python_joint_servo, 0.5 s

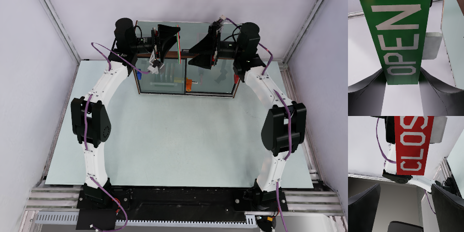R joints 12 111 99 17 -72 83, 409 -35 384, 9 100 2, 20 1 -98, 68. L joints -15 120 112 10 70 98, 506 18 393, 9 -100 2, 18 0 -98, 42. Camera -169 6 955, 51 2 -86, 2 -100 -2
right.servo_j([0.214, 1.940, 1.727, 0.299, -1.262, 1.453])
right.gripper.move(0.068)
left.servo_j([-0.268, 2.088, 1.950, 0.173, 1.224, 1.713])
left.gripper.move(0.042)

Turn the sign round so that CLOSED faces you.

right.servo_j([0.215, 1.956, 1.724, 0.281, -1.261, 1.446])
left.servo_j([-0.269, 2.082, 1.950, 0.163, 1.213, 1.722])
left.gripper.move(0.000)
